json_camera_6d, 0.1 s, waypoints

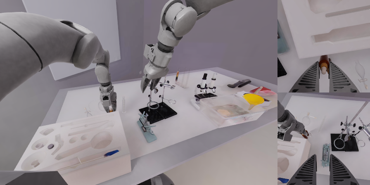R 45 -19 583, -19 58 79, 89 -23 38, 44. L -194 137 796, -1 78 63, -99 8 -12, 31. Base. Camera 636, 0 -87 -50
{"right": {"position": [0.045, -0.019, 0.583], "rotation": [-0.404, -0.781, 0.476, 0.895, -0.228, 0.384], "gripper": 0.044}, "left": {"position": [-0.194, 0.137, 0.796], "rotation": [0.148, 0.620, -0.771, -0.989, 0.083, -0.123], "gripper": 0.031}, "base": [0.000, 0.000, 0.000]}

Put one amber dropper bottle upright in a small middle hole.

{"right": {"position": [0.045, -0.018, 0.584], "rotation": [-0.404, -0.780, 0.478, 0.892, -0.221, 0.394], "gripper": 0.045}, "left": {"position": [-0.203, 0.065, 0.741], "rotation": [0.134, 0.622, -0.772, -0.991, 0.071, -0.115], "gripper": 0.022}, "base": [-0.001, 0.000, 0.001]}
